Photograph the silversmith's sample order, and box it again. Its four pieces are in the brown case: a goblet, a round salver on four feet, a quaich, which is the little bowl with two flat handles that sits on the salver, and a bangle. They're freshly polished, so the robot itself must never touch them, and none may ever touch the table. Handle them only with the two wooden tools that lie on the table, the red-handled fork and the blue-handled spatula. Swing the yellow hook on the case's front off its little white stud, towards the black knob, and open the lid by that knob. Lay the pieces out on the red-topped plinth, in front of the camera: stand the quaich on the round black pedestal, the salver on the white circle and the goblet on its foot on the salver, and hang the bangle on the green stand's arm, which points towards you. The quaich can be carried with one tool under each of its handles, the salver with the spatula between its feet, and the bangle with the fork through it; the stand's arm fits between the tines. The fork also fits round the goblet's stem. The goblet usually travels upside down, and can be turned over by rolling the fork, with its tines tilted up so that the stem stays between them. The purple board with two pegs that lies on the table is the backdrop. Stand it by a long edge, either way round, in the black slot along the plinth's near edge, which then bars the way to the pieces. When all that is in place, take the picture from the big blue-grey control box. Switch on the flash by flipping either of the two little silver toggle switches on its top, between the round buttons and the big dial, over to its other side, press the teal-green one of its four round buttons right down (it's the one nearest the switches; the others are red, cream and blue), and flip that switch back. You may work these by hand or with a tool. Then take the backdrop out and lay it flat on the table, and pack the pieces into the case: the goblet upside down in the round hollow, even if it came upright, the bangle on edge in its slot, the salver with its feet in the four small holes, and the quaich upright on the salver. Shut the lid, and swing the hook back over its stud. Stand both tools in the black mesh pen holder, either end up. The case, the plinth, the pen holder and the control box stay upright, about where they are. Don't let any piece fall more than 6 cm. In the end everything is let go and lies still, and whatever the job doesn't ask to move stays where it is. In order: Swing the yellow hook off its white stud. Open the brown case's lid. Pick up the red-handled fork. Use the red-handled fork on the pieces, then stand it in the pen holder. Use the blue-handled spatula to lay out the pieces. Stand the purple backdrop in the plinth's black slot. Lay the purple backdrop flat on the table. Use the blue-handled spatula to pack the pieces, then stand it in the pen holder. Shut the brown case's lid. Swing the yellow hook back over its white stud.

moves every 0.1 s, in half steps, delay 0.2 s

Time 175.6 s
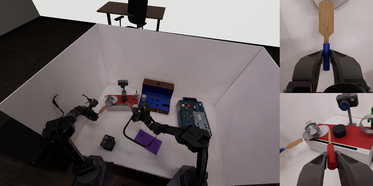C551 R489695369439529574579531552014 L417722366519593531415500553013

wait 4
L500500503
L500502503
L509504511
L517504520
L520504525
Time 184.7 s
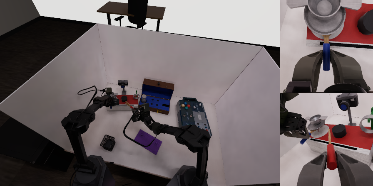C551 R489695369439529574579531553014 L443716390496593537401500490013

L504528490
L503534489
L500536486493500499490
L498536484493500499490
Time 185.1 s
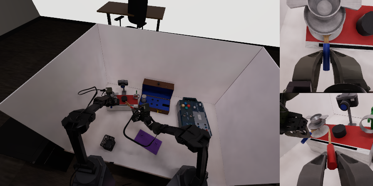C551 R489695369439529574579531553014 L444716391496592539400500490013

L497536486
L498534487
L496532490496500501490
L496526490
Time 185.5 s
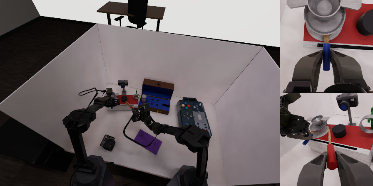C551 R489695369439529574579531553014 L445719391497592538400501490013

L497522489
L498522487494500500490
L498524484494500500490
L497524486493498502490
